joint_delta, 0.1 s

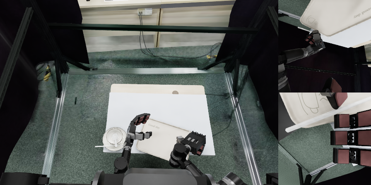R joints 116 -103 -127 -43 -60 73 76, 378 -296 38, 50 23 -83, -6 -95 -30, 13, tips -21 93 160, -35 110 140, -41 124 111, -38 144 87. L joints 86 112 107 64 103 -17 16, 419 -10 262, 60 -62 50, -49 22 85, 118, tips -32 -92 163, 55 -217 211, 51 -244 186, 49 -261 153. Camera -5 42 1524, 49 2 -87, 3 -100 0

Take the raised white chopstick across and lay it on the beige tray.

R508496495527500494516499i500500500m500501501 L500500500500500500500501t501500500m500500500
